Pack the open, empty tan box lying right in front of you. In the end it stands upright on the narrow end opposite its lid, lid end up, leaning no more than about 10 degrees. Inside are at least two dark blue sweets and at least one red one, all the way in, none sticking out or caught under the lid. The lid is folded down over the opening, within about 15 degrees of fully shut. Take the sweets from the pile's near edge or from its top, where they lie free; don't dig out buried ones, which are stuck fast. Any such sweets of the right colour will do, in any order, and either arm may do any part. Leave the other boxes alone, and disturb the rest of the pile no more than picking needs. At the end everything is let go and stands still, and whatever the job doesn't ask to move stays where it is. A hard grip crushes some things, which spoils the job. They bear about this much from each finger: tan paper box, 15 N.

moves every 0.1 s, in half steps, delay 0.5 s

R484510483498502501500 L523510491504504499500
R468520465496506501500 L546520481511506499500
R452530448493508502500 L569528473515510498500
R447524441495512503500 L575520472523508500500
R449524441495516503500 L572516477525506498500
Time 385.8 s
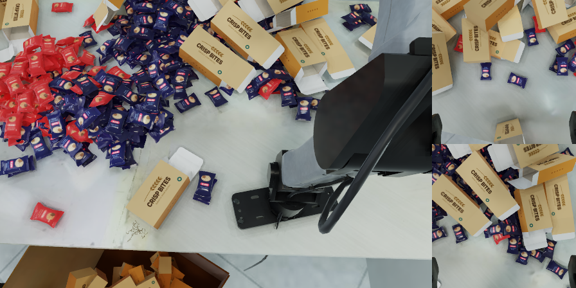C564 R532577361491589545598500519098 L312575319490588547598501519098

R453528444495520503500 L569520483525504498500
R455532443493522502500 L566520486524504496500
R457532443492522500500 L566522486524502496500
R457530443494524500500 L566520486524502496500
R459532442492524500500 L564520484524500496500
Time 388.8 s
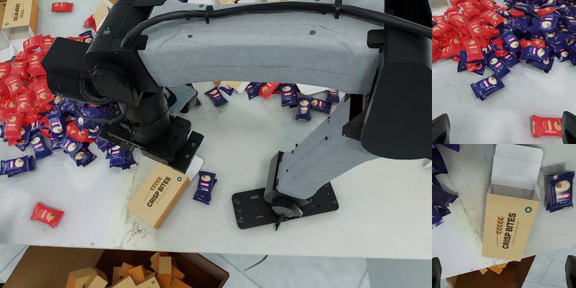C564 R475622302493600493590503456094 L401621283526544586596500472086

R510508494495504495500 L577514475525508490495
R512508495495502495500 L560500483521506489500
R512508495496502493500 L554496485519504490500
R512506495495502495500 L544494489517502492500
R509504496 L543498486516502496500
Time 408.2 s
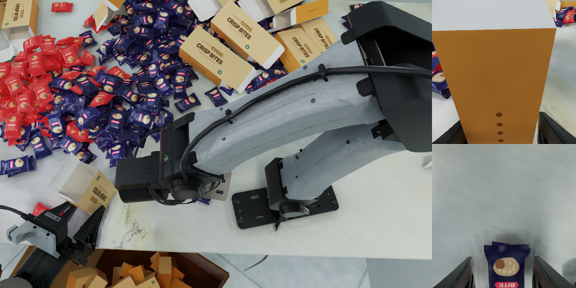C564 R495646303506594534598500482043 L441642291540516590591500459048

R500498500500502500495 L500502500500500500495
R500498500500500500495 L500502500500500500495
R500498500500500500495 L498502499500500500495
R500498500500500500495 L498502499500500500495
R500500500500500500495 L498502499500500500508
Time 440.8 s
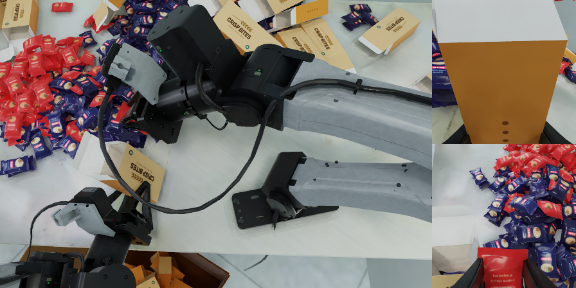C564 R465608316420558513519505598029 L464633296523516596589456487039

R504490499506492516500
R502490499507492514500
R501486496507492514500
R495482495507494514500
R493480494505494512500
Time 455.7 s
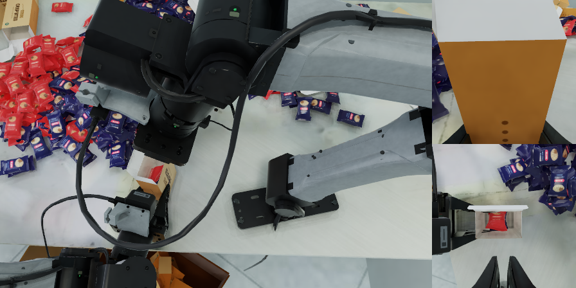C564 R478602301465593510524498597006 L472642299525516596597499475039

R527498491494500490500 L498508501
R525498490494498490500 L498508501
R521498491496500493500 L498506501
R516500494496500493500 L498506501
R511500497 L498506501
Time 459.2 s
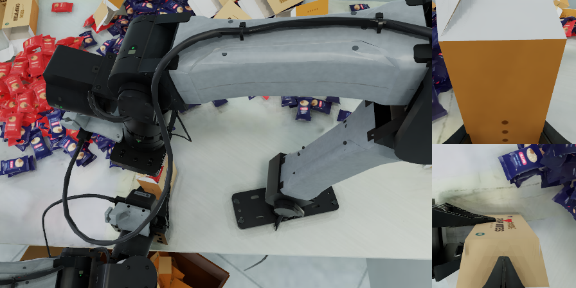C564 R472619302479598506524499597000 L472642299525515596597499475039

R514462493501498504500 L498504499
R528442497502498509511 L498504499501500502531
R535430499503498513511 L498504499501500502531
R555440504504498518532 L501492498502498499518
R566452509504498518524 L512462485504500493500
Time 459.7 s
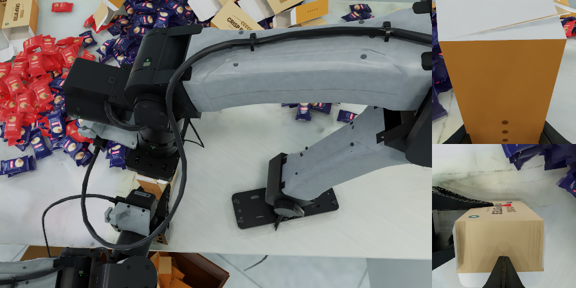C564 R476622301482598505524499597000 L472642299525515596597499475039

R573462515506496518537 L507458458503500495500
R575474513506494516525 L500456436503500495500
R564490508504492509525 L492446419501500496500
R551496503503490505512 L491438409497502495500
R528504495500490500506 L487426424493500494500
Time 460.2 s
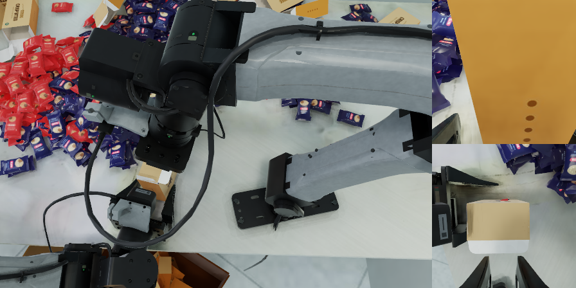C564 R481609302468595508525500597033 L470647302523518596597502476070

R512512493497490495500 L485414448492494490500
R506514491497490495500 L491418473495492486500
R503512495499494496500 L494414482496492484500
R503512495499494496500 L496418482495494486500
R503512497499496496500 L499418481495494486500
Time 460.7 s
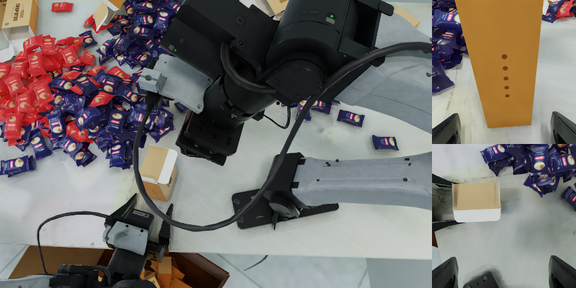C564 R492602305456589513527499596069 L469646288526521594596507472070

R503510497 L505416481494496484500
R501508498 L506418479494498484500
R501504498 L506424479494500484500
L508426477494500484500
L510426478494500484500
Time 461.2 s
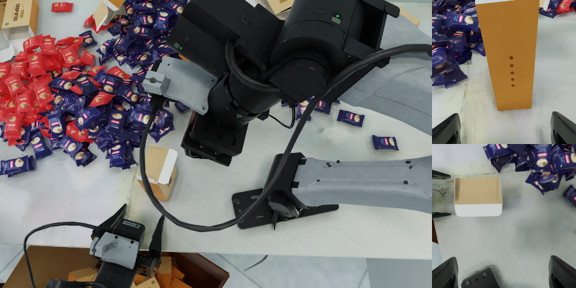C564 R493603305457590511524500597069 L466641286522526594597508475070

L510426478494500482500
L509430480496502482500
L510436484498502483500
L512438487498502483500
L512442487500500484500
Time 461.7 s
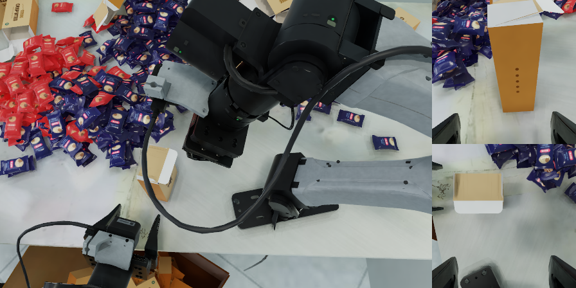C564 R493604305458590510523500597069 L466637284520529593597508477070

L512444487500500484500
L514442487501500482500
L513446489501500482500
L510458492502500486500
L504478499502500492500
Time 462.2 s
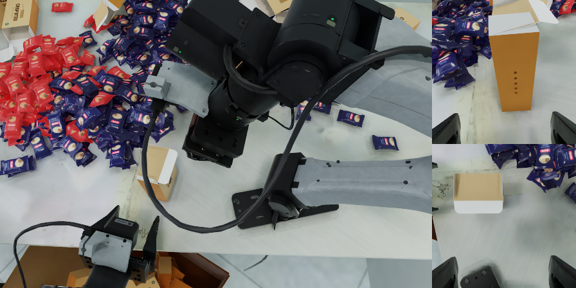C564 R493604305458590510523500597069 L465635283520531593597508476070

hold
L497506503
L497506503
L495508503
L495508503
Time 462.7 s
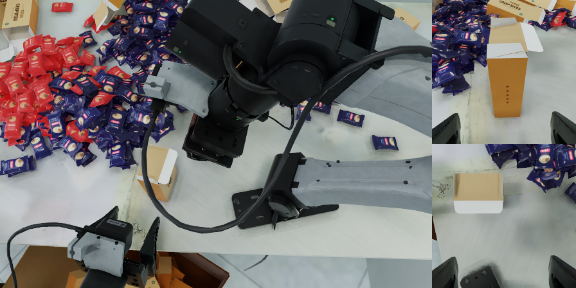C564 R493604305458590510523500597069 L467628281524530592597500475070

L495510503
L498508501
L498506501
L498504501
L499506502
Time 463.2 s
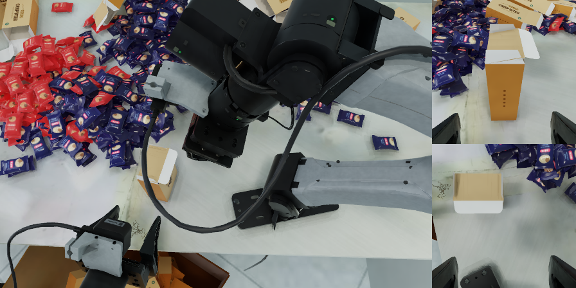C564 R493604305458590510523500597069 L467627282524529593597498476070

L500504500
hold
hold
hold
hold
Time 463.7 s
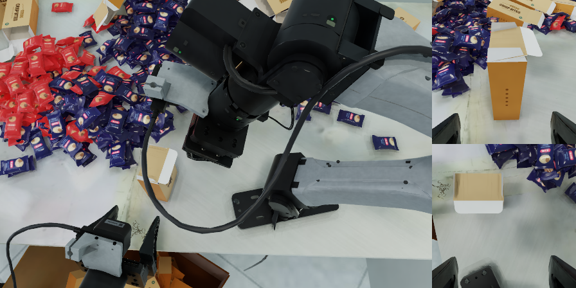C564 R493604304458590510523500597069 L467628282523529593597500476070

hold
hold
hold
hold
hold
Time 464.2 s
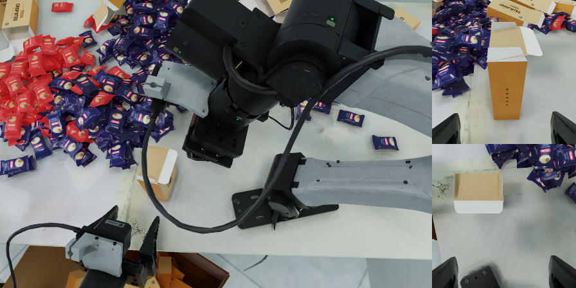C564 R493604304458590510523500597069 L467628282523529593597500476070

hold
hold
hold
hold
hold
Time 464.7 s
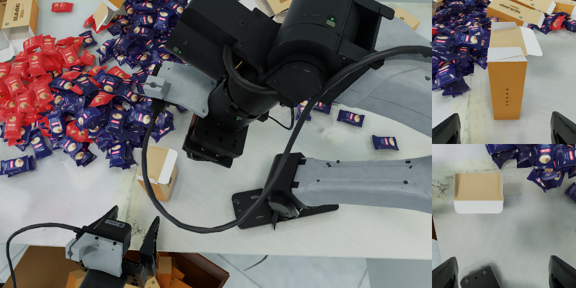C564 R493604304458590510523500597069 L467628282523529593597500476070

done
